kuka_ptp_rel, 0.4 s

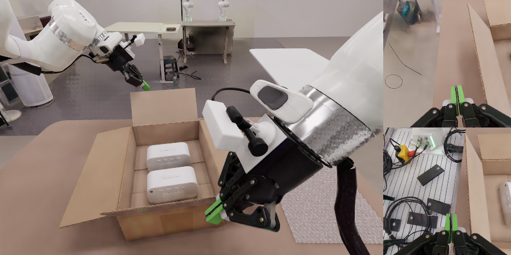R joints 53 -54 -3 -165 33 132 -66, 176 -77 212, -10 60 -79, 99 15 -1, 0. L joints -19 25 10 -85 -45 118 90, 697 131 193, 9 -60 -80, -99 -15 0, 1. Camera 4 -42 501, 81 1 -58, 0 -100 -1

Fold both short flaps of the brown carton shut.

R: PTP_REL {A1 -0.80, A2 0.20, A3 0.76, A4 0.09, A5 0.93, A6 -0.21, A7 -0.67}
R: GRIP(0.4)
L: PTP_REL {A1 0.13, A2 0.06, A3 -0.12, A4 -0.18, A5 -0.27, A6 0.30, A7 -0.08}
L: GRIP(0.4)
